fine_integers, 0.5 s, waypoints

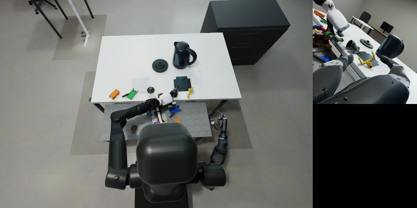R 355 -360 156, 75 66 -2, 57 -64 51, 46, tips -1 94 169, -4 160 182, -10 98 117, -31 99 119, -48 100 120. L 519 -56 33, 38 6 -92, 23 -97 3, 10, tips -7 116 156, -7 154 165, 8 110 110, 33 113 109, 41 114 111. Camera 40 24 1092, 40 1 -92, -2 -100 -2
35505,-35978,15575,-17491,-12690,-21033,4650,-59,9387,16865,-404,16048,18200,-964,9769,11696,-3061,9886,11889,-4783,10038,12039,51932,-5596,3335,-30479,-3639,-6090,977,-680,11590,15630,-659,15440,16518,783,10954,10963,3266,11274,10934,4128,11426,11089

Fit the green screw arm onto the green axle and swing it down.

35506,-35970,15596,-17484,-12691,-21040,5009,-55,9473,16836,-401,16015,18201,-964,9769,11695,-3061,9886,11889,-4783,10038,12039,51733,-4800,3301,-30496,-3648,-6073,0,-684,11518,15657,-659,15424,16513,783,10954,10963,3266,11274,10934,4128,11426,11089
